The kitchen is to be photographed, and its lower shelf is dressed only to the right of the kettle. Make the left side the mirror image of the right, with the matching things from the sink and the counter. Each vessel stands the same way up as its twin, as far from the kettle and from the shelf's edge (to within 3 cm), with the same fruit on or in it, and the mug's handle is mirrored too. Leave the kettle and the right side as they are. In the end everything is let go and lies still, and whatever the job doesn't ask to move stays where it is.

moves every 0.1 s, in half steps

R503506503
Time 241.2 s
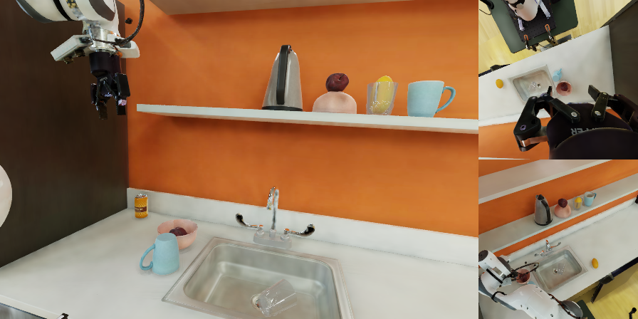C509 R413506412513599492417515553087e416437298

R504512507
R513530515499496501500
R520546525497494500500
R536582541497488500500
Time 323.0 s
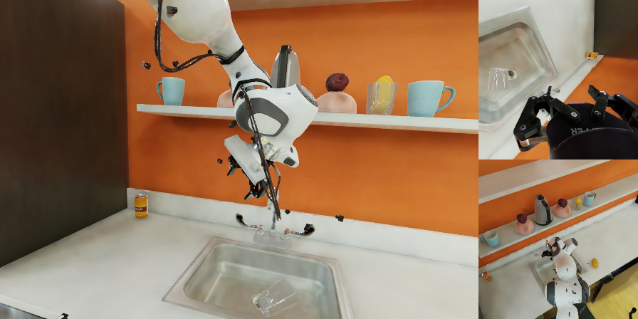C509 R500552424459576551440436547087e449445319

R610652502443526503500
R610656505443524498500
R610658505448522491500
R610660502448522485500
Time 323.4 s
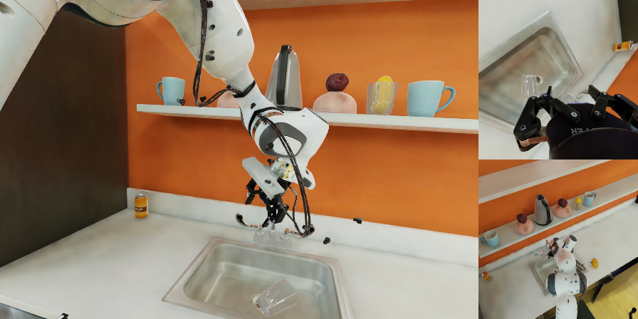C509 R515573418463588531446453570087e460455329

R609662500450518479500
R609660500450516476500
R602648502456512474500
R595638503460510472500
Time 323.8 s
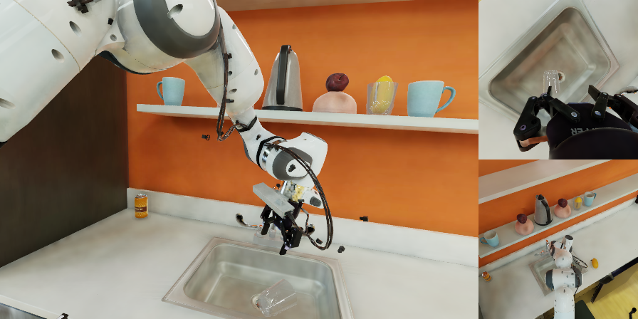C509 R530596413476597509449480583087e467470342

R578616506469508475500
R565596508473506476500
R551570511480504480500
R540552514484502485500
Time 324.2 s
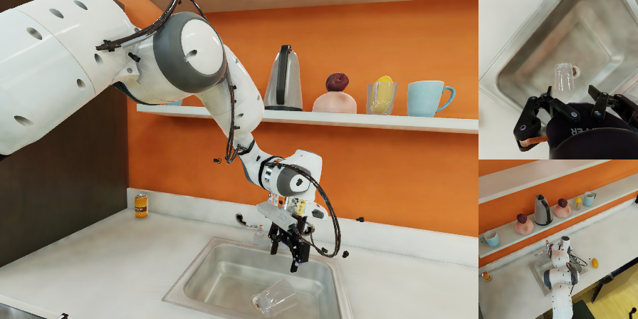C509 R538608412485599498449494586087e469480348

R527534515491502489500
R519524515494502492500
R513518515494502494500
R509516514496502496500
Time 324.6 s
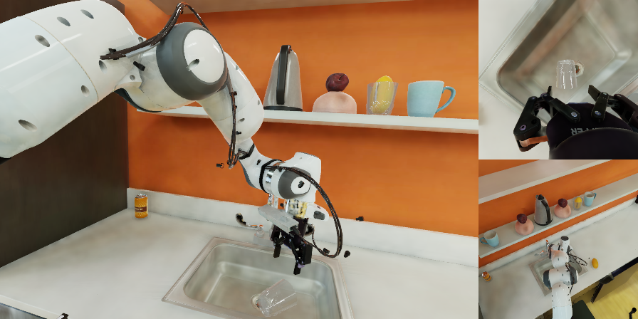C509 R541610412488599496449497586087e469483350

R506516514496500496500
R503518511
R502516510
R500512508
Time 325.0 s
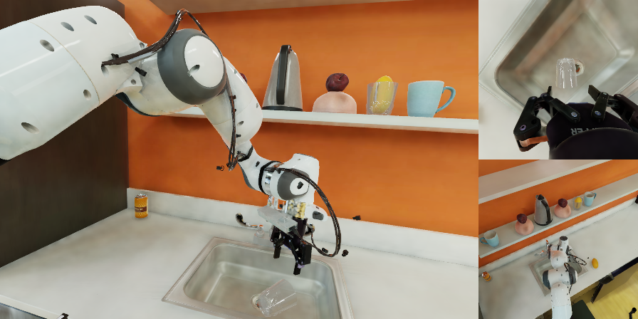C509 R541612413489599494449499586087e469485351

R501506504
hold
R503496497
R501496496
